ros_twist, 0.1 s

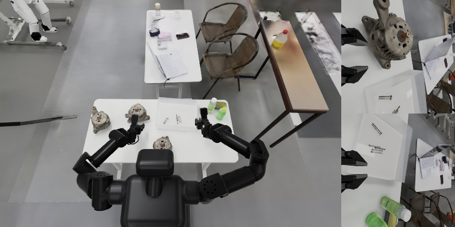R 524 -284 213, 70 11 -71, 15 -99 0, 18. L 535 151 117, 72 -16 -68, -23 -97 -2, 43. Camera -107 -46 1430, 49 -3 -87, -1 -100 3

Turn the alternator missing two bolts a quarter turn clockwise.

right_twist: {linear: {x: 0.000, y: 0.000, z: 0.000}, angular: {x: 0.00, y: 0.00, z: 0.00}}
right_gripper: {position: 0.018}
left_twist: {linear: {x: -0.061, y: 0.268, z: -0.041}, angular: {x: -0.01, y: -0.12, z: 0.33}}
left_gripper: {position: 0.044}
